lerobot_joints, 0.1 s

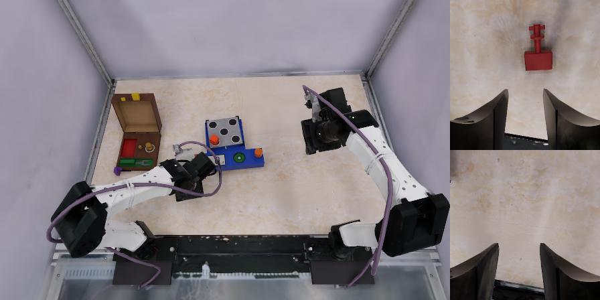R joints 14 75 68 -57 1 1, 277 -241 179, 42 10 -90, 22 -97 -1, 44. L joints -48 75 42 -46 -22 -56, 175 168 58, 39 11 -92, 18 -98 -4, 38. Camera -169 10 967, 49 4 -87, 0 -100 -4
{"right_j1.pos": 13.8, "right_j2.pos": 74.9, "right_j3.pos": 68.4, "right_j4.pos": -56.7, "right_j5.pos": 0.8, "right_j6.pos": 0.7, "right_grip.pos": 50, "left_j1.pos": -48.1, "left_j2.pos": 74.9, "left_j3.pos": 42.3, "left_j4.pos": -45.9, "left_j5.pos": -21.9, "left_j6.pos": -55.7, "left_grip.pos": 44}

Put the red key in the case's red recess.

{"right_j1.pos": 13.4, "right_j2.pos": 75.5, "right_j3.pos": 67.3, "right_j4.pos": -56.6, "right_j5.pos": 0.9, "right_j6.pos": 0.8, "right_grip.pos": 50, "left_j1.pos": -49.8, "left_j2.pos": 76.4, "left_j3.pos": 44.9, "left_j4.pos": -46.1, "left_j5.pos": -25.5, "left_j6.pos": -61.9, "left_grip.pos": 43}
